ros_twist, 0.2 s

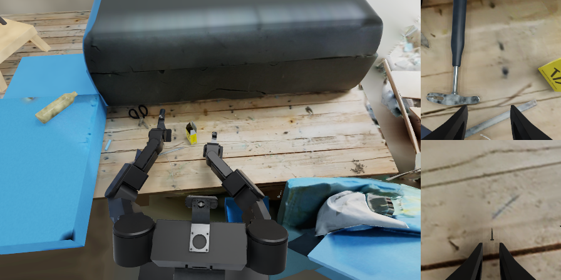R 561 -19 24, 36 -1 -93, -4 -100 0, 17. L 613 246 120, 57 0 -82, -1 -100 0, 44. Camera -168 -41 1265, 55 3 -83, 5 -100 0

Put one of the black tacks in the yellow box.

right_twist: {linear: {x: -0.002, y: -0.045, z: 0.120}, angular: {x: 0.03, y: -0.03, z: 0.06}}
right_gripper: {position: 0.018}
left_twist: {linear: {x: -0.055, y: -0.128, z: -0.014}, angular: {x: 0.01, y: 0.25, z: 0.01}}
left_gripper: {position: 0.045}
